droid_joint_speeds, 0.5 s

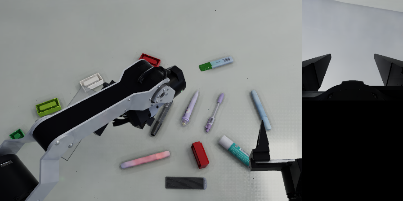R joints 4 2 1 0 8 -9, 241 -305 209, 100 -9 -2, 8 98 -16, 88. L joints -47 127 106 -80 -49 68, 363 88 152, 48 60 -64, 83 -55 11, 2. Camera 31 -16 719, 49 -3 -87, -7 -100 0

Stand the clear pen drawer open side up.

[0.00, 0.00, 0.00, 0.00, 0.00, 0.00, 0.00, -0.01, -0.49, -0.62, 0.40, 0.12, -1.60, 1.00]
